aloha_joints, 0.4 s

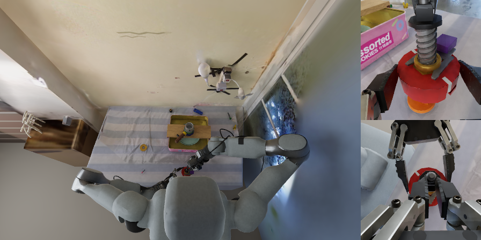R joints 46 46 -103 122 52 -12 -36, 233 -4 141, -26 50 -82, 90 44 -1, 13. L joints 12 -31 102 -122 -28 -24 -37, 229 2 70, 52 -78 -35, -83 -56 0, 68. Camera 36 25 1293, 43 1 -90, 0 -100 -1
[0.207, -0.533, 1.782, -2.122, -0.483, -0.418, -0.653, 0.68, 0.798, 0.797, -1.803, 2.123, 0.900, -0.203, -0.623, 0.13]

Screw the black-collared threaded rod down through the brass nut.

[0.208, -0.533, 1.783, -2.118, -0.478, -0.430, -0.646, 0.53, 0.718, 0.574, -1.807, 2.391, 1.156, -0.471, -0.085, 0.00]
